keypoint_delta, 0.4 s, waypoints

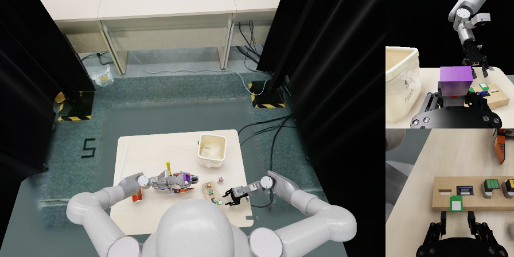R 167 1242 200, -79 57 -23, -28 0 96, 35. L -24 1151 291, 100 0 6, 6 0 -100, 30. Camera 1299, -1 89 46, 100 2 0

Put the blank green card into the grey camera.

R510521502490482497490483497 L499500500499501531503501471
